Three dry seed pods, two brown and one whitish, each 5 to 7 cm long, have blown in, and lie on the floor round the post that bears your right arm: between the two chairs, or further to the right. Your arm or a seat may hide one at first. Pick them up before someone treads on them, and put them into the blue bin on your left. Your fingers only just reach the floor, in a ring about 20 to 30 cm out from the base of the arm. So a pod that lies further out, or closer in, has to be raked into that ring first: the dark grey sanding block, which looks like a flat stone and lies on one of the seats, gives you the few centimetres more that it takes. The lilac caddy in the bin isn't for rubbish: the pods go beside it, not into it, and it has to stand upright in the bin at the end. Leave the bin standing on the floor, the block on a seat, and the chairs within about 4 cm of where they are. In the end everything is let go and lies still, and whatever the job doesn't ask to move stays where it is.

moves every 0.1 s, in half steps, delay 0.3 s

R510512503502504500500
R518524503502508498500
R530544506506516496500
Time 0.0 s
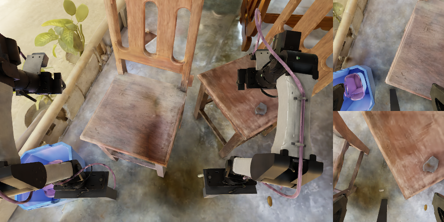C562 R574644354493588548599502510090 L399639350499586550600498506090

R542548506510522495500
R552550509514526493500
R557546513518528493500
R559548517521528491500
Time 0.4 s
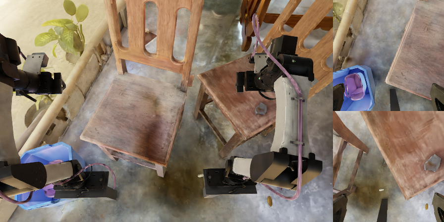C562 R576652354495588546600502507090 L399639350499586550600498506090

R559546519521528491500
R559546521523528489500
R559544521525528489500
R559544521527528487500
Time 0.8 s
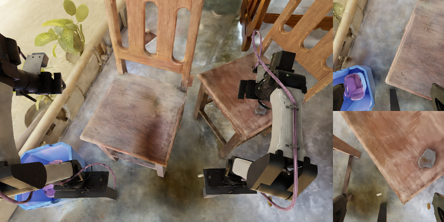C562 R583662354502587549600500495090 L399639350499586550600498506090

R559542523529528488500
R559540525531528486500
R561540527533528486500
R561538527535526484500
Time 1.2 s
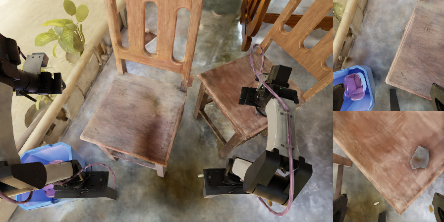C562 R590676355512583554598497482090 L399639350499586550600498506090

R562536530539526482500
R562534532543526480500
R562534534545526481500
R558530533547524479500
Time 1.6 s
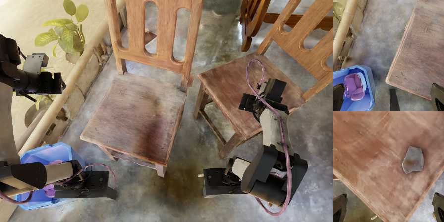C562 R596686356521578559596496472090 L399639350499586550600498506090

R556516535547522479500
R550500535545518479500
R544476535539514482500
R538470530537514482500
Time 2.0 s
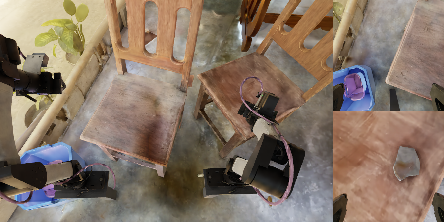C562 R602700357531569565592495462090 L399639350499586550600498506090

R535474524535512484500
R529490514529512488500
R526494509525510489500
R525484511525510489500
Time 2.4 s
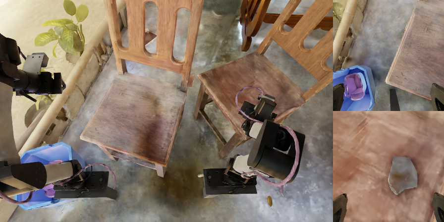C562 R606702360539557572590494456090 L399639350499586550600498506090

R525482511525510489500
R524486509523510491500
R522488507521510491500
R520484505518508493500
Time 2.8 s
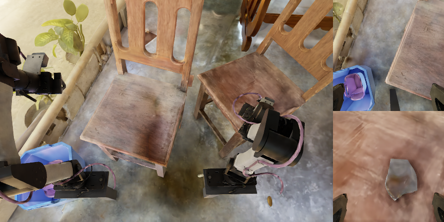C562 R608706361542551575589495454090 L399639350499586550600498506090

R518478505514508495500
R514478503512506495500
R512482501510506497500
R510486501508506496500
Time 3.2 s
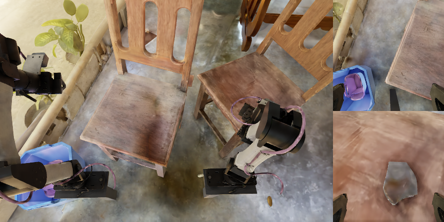C562 R609707362544546577588496452090 L399639350499586550600498506090

R510490497506506498500
R508496496
R504500496
hold
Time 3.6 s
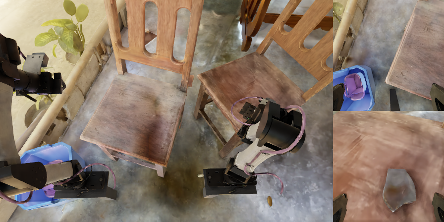C562 R610704363546542578587496451090 L399639350499586550600498506090

hold
hold
hold
R508514506498498500490
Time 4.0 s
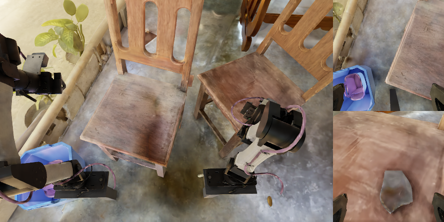C562 R611704362548541578586497449090 L399639350499586550600498506090

R517528511498496500490
R523536515500494500494
R525524525504492498500
R520504535508490494500
R516492537510488493500
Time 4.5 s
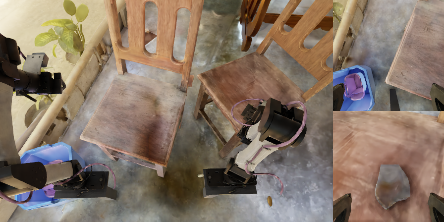C562 R612709361548545575585496447081 L399639350499586550600498506090

R510494531508490492500
R505500522506490494500
R501504520504490494500
R503504520504492494500
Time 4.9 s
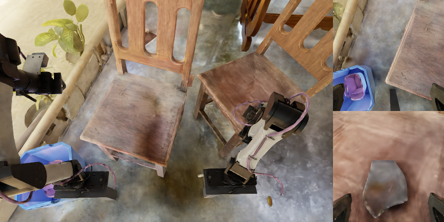C562 R616714363548545575585497448081 L399639350499586550600498506090

R505502520506492494500
R505500520506492494500
R503496516504492494500
R499496514502492496500
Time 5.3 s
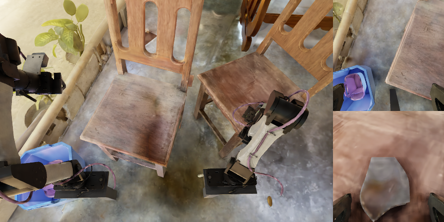C562 R616717364547545576586497448081 L399640350499586550600498506090

R499496512500494498500
R499496512500494498500
R499496512500494498460
R499496512500494498460
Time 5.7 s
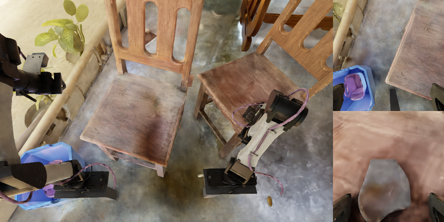C562 R617717364548543577586497449080 L399640350499586550600498506090

R497498510500494498460
R498500506500496500460
R498502502500498500460
R500502502500498500460
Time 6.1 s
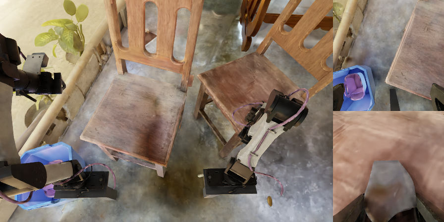C562 R617716365547542578587497450048 L399640350499586550600498506090

R500502500
hold
hold
hold
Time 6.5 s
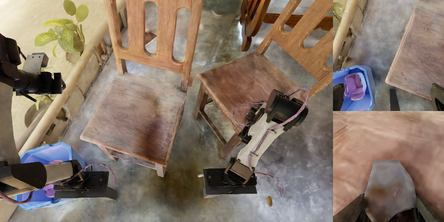C562 R616716366546542579587496451048 L399640350499586550600498506090

hold
hold
R500480500
R500464500
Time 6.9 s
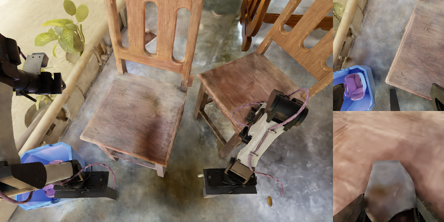C562 R616717366545542579587496451048 L399640350499586550600498506090

R484442497500498500490
R468426492500494502490
R441444481496488504490
R421470474490484507490
R406496469483480511490
R404502465483480513490
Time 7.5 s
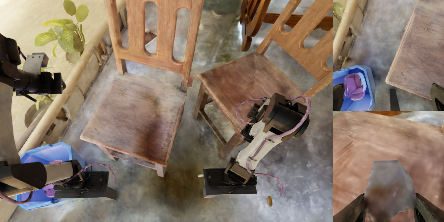C562 R616705366546538580587496452048 L399640350499586550600498506090

R408498461483480513490
R410502459483480513490
R409514453479480515490
R407526449473478517490
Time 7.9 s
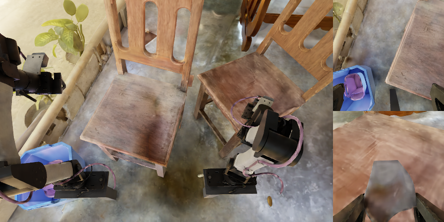C562 R601698362536540584593496463048 L399640350499586550600498506090

R407540443467478518490
R409546437463478518490
R412560433459478518490
R416566431455478515490
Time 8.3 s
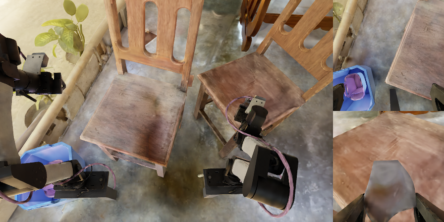C562 R590694358525543587596497473048 L399640350499586550600498506090

R424574432451478513490
R430574434451478511490
R437574442451480509490
R443568451456480508490
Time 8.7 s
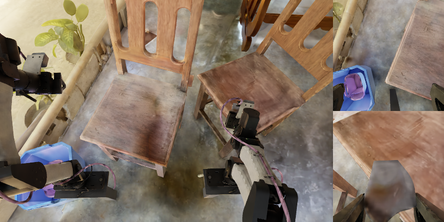C562 R576698351510556582599500488048 L399640350499586550600498506090

R448566459458482506490
R454568461460484504490
R458564468464484502490
R463560474468486500490
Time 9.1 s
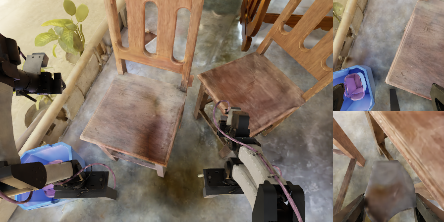C562 R566710342498575566600502501048 L399640350499586550600498506090

R467558480474488499490
R469556486478488499490
R473560486480490499490
R477562489482492499490
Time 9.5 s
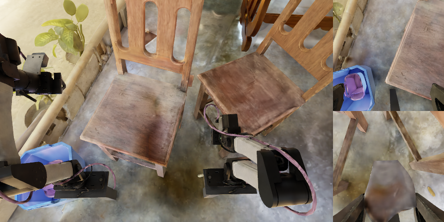C562 R560726332492591540599503512048 L399640350499586550600498506090

R478564491484492497490
R480564491486494497490
R484566491488494497490
R487568487488496497490
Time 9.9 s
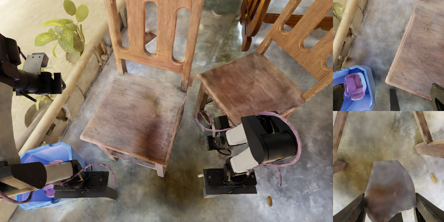C562 R557736327492596525598504517048 L399640350499586550600498506090

R491572485486496497490
R491572481486498495490
R495574480488498495490
R497574474486500495490
